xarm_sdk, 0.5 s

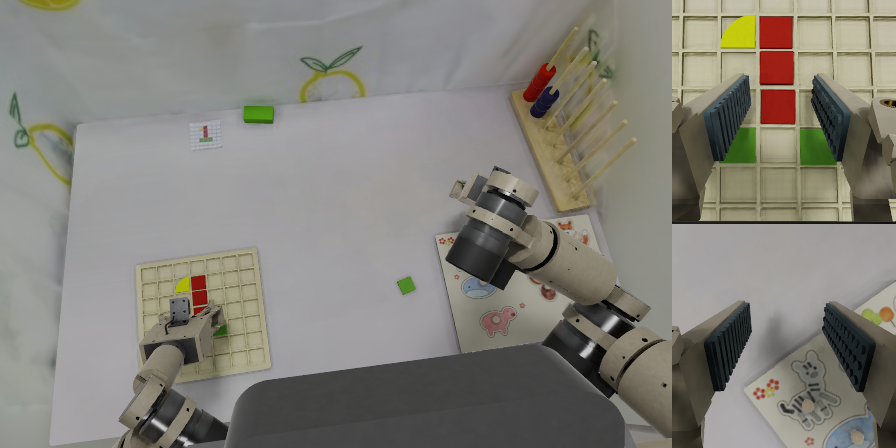R 415 -260 73, 28 -20 -94, -58 -81 0, 44. L 300 246 35, 47 1 -88, 2 -100 0, 38. Camera 133 30 904, 32 -4 -95, -13 -99 0
right.set_servo_cartesian([414.7, -260.4, 72.6, -179.9, -19.9, -35.5])
right.set_gripper_position(498)
left.set_servo_cartesian([300.3, 246.2, 35.1, 179.8, -28.2, 1.0])
left.set_gripper_position(427)

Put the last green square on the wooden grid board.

right.set_servo_cartesian([414.6, -260.2, 72.6, -179.9, -19.9, -35.5])
right.set_gripper_position(510)
left.set_servo_cartesian([323.4, 182.1, 54.7, 180.0, -28.8, -12.5])
left.set_gripper_position(505)
